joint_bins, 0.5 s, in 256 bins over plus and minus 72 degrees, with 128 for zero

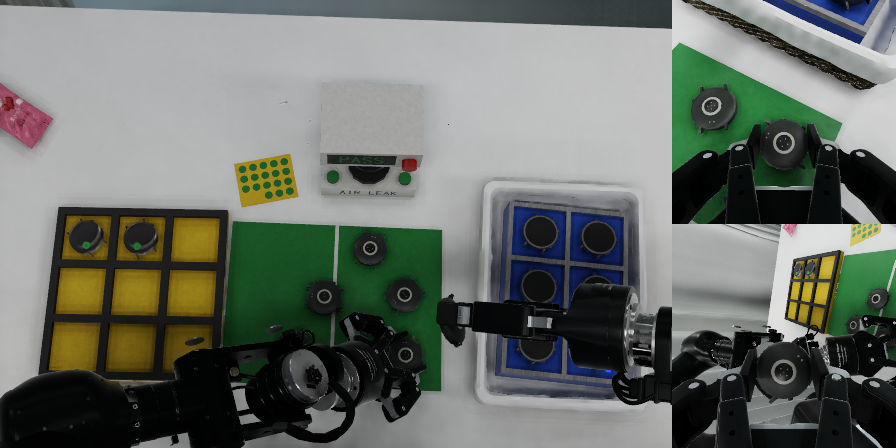R joints 74 -64 -6 102 135 -36 -21, 306 -107 309, 11 88 -46, 17 -48 -86, 46. L joints -44 -1 -6 -71 -56 25 -17, 306 -84 19, 32 -56 -76, -87 -50 0, 46. Camera 155 0 1101, 28 2 -96, 7 -100 0

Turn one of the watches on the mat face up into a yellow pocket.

128 128 128 128 128 128 128 82 128 128 128 128 128 128 128 172
